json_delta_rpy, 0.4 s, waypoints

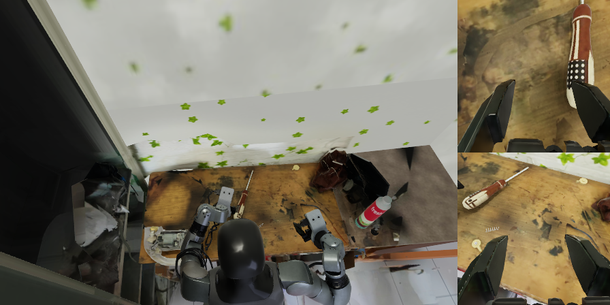R 199 -240 171, 76 26 -59, 32 -95 -1, 58. L 325 30 64, 52 -18 -84, -35 -94 -2, 57. Camera -133 46 1145, 56 -4 -83, -9 -100 -1

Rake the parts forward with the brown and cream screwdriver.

{"right": {"position": {"x": 72.5, "y": 131.6, "z": -71.9}, "rotation": {"roll": -4.2, "pitch": 12.7, "yaw": -23.3}}, "left": {"position": {"x": 2.1, "y": 110.4, "z": 34.8}, "rotation": {"roll": -3.7, "pitch": -8.1, "yaw": 0.8}}}
